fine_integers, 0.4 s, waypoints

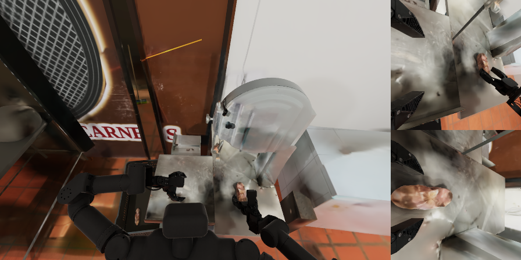R 335 -328 547, 75 3 -66, 4 -100 0, 91. L 321 19 662, 21 -60 -77, -97 0 -26, 107. Camera -72 -46 1602, 67 3 -74, 4 -100 0
33478,-32817,54738,-28487,-643,-12801,9120,32129,1948,66205,18418,-20086,9032,10736

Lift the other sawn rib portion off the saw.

33489,-32729,53936,-28482,-647,-12695,9190,32112,1930,66200,18416,-20086,9036,10800
